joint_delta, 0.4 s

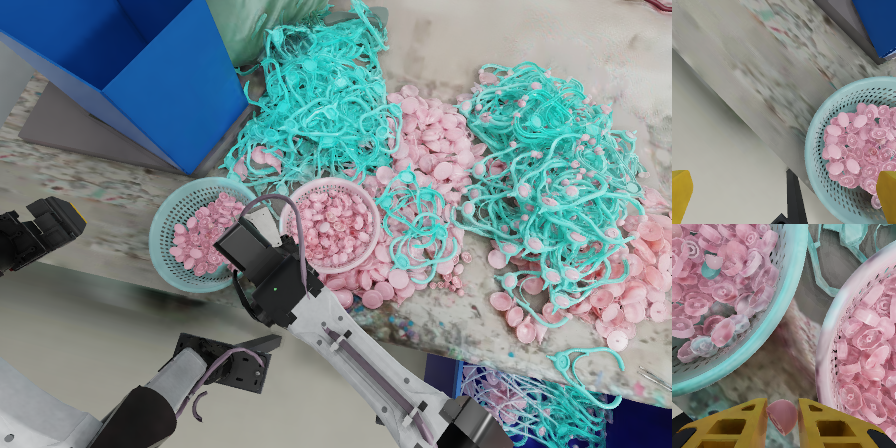R joints 60 106 88 -46 8 19, 241 151 144, 34 33 -88, 65 -76 -3, 14. L joints 58 76 98 -85 6 10, 160 450 310, 33 32 -89, 72 -69 1, 94. Camera 151 3 752, 27 6 -96, 22 -98 0

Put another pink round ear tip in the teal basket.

R530650692450464432493
